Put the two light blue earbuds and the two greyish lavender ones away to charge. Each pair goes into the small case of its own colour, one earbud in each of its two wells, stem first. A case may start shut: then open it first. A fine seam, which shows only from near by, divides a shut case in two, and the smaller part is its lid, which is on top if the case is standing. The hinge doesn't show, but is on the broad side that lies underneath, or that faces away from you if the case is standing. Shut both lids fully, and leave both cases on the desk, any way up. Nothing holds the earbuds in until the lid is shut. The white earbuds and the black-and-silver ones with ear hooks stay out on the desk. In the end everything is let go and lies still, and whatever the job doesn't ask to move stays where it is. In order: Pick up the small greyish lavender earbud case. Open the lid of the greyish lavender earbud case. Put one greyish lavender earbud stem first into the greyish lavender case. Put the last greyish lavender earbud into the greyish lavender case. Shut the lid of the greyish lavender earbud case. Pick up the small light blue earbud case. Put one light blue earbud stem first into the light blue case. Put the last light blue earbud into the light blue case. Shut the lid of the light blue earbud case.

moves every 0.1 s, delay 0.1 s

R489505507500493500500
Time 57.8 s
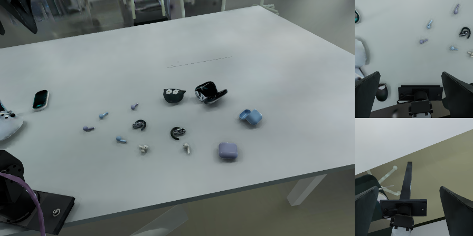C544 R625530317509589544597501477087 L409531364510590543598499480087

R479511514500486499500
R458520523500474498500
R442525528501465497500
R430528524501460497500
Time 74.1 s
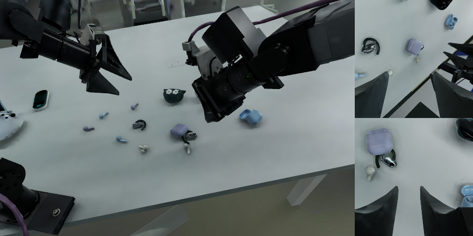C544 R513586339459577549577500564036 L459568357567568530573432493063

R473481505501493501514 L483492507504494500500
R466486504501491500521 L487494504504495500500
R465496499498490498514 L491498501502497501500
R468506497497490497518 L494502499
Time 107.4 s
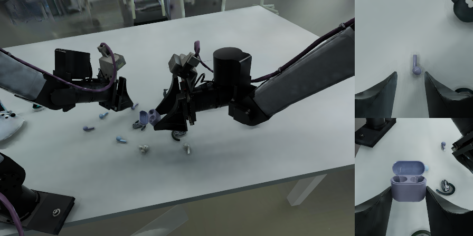C544 R476581333401504487487497599046 L451596376550553569580502440038

L504496502
R499498501 L502498501
hold
hold
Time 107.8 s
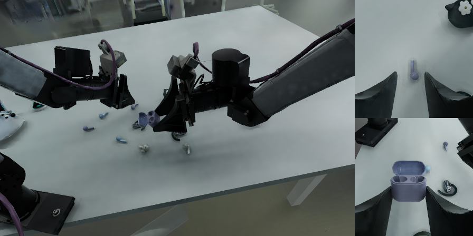C544 R476580333401503486486497599046 L452595377552551569579502439038

hold
hold
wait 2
L502507501498500501500
L504514501496500501500
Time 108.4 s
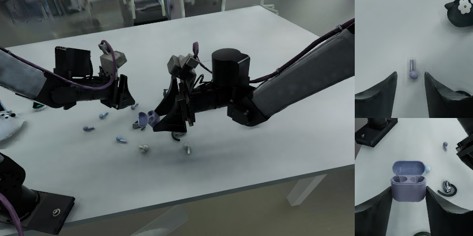C544 R476580333401503486486497599046 L452595376552552568579502439038

L504518501495500502500
L502518500495500502500
L501514501496499501500
L500513501496499501500
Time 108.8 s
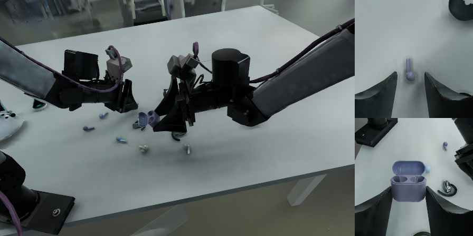C544 R476580333401503486486497599046 L453601376551557564578501438038

L500508501
L500503501
L499502499
L499502499
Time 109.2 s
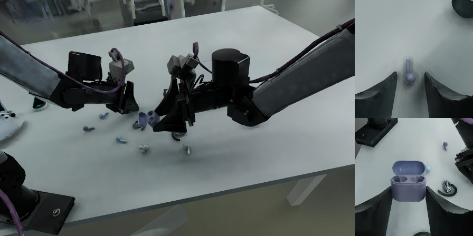C544 R476580333401503486486497599046 L454603377550558564578500438038

L499502499
L499502499
L499502499
L499502500
L499502499
L499502499
L499502499
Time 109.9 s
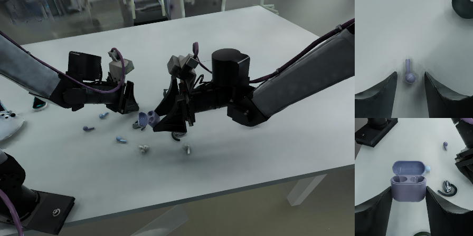C544 R476580333401503486486497599046 L454603377550558564579500438038

L499502499
L499502499
L499502499500500500471
L499502499500500500471
L499502499499500500484
L499502499
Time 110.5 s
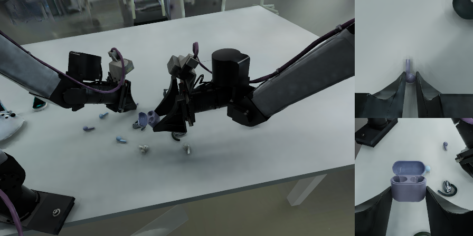C544 R476580333401503486486497599046 L454603377550558564579500439014

L499502499
L500502499
L500502498500500500505
L500502498
L500490499503500499500
L500478499506500498500
L511469493498500494500
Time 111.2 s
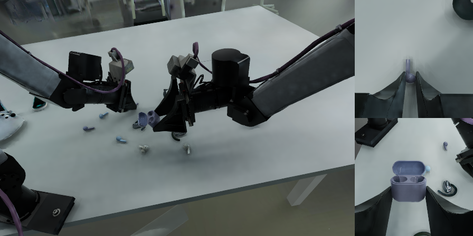C544 R476580333401503486486497599046 L453603376550558564579499439014

L524460489490500490500
L539452484479499486500
L549447480471497484500
L549440470466494485500
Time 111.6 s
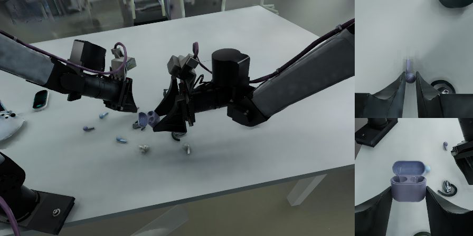C544 R476580333401503486486497599046 L459598367550575544580480444014

L547434462464491486500
L539428455464488489500
L533424451464487491500
L526422449466485494500
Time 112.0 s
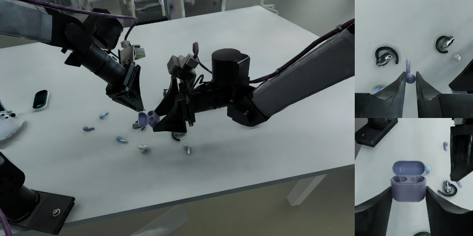C544 R476580333401503486486497599046 L467582349547588509585458469014

L521421448468485496500
L518441456471486501500
L517460466474488504500
L516489482480492505500
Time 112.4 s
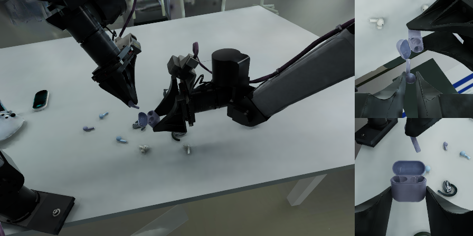C544 R476580333401503486486497599046 L470565332541590482591458498014

L515510494486496505500
L511508499494498502500
L508498500
L506490500502500496500
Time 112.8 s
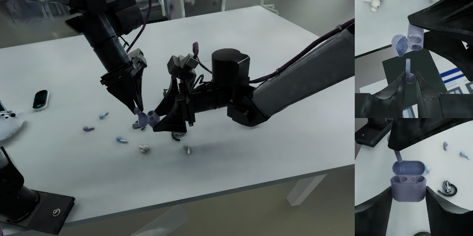C544 R476580333401503486486497599046 L472570330534589471594466508014

L506489501502501496500
L505489500502501496500
L506489501503501496500
L504492500502501496500
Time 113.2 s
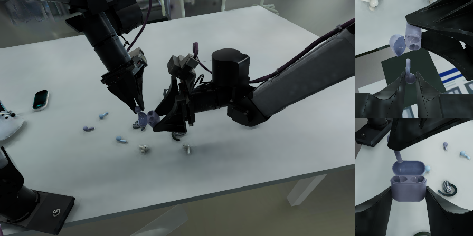C544 R476580333401503486486497599046 L473569330536589472593465508014

L503493500502501497500
L501494500
L501495500
L500496500
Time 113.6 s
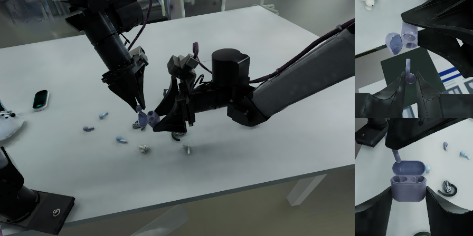C544 R476580333401503486486497599046 L473568330537589472593464507014

L500497500
hold
hold
hold
